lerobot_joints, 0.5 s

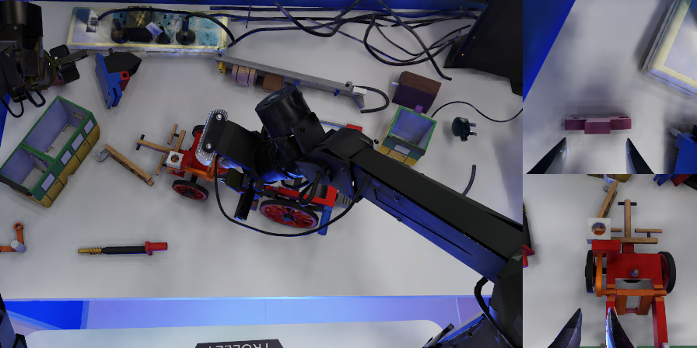R joints 39 96 68 -24 -20 -27, 301 12 127, 20 63 -75, 95 -30 0, 21. L joints 0 121 90 -29 -7 -22, 518 327 50, 47 12 -88, 39 -92 8, 46. Camera -4 10 856, 38 -7 -92, -4 -100 6
{"right_j1.pos": 38.9, "right_j2.pos": 95.7, "right_j3.pos": 67.9, "right_j4.pos": -23.9, "right_j5.pos": -20.2, "right_j6.pos": -27.4, "right_grip.pos": 24, "left_j1.pos": 0.2, "left_j2.pos": 120.8, "left_j3.pos": 90.4, "left_j4.pos": -29.1, "left_j5.pos": -6.9, "left_j6.pos": -21.7, "left_grip.pos": 52}

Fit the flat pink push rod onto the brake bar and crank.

{"right_j1.pos": 38.9, "right_j2.pos": 95.7, "right_j3.pos": 67.9, "right_j4.pos": -23.9, "right_j5.pos": -20.2, "right_j6.pos": -27.4, "right_grip.pos": 25, "left_j1.pos": 0.4, "left_j2.pos": 123.3, "left_j3.pos": 91.4, "left_j4.pos": -27.1, "left_j5.pos": -7.1, "left_j6.pos": -22.1, "left_grip.pos": 53}
